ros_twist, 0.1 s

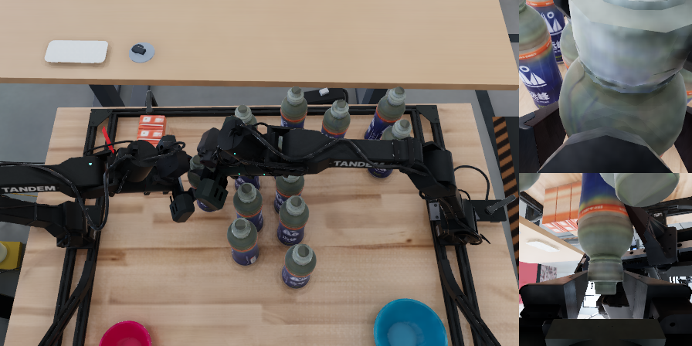R 84 136 260, 25 79 -56, -95 30 0, 39. L 85 136 189, 26 -80 -54, -95 -30 -1, 64. Camera -293 4 1018, 42 1 -91, -1 -100 -1

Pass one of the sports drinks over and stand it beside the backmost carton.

right_twist: {linear: {x: -0.002, y: 0.000, z: -0.033}, angular: {x: -0.10, y: -0.02, z: 0.01}}
right_gripper: {position: 0.051}
left_twist: {linear: {x: 0.000, y: 0.000, z: 0.000}, angular: {x: 0.00, y: 0.00, z: 0.00}}
left_gripper: {position: 0.023}
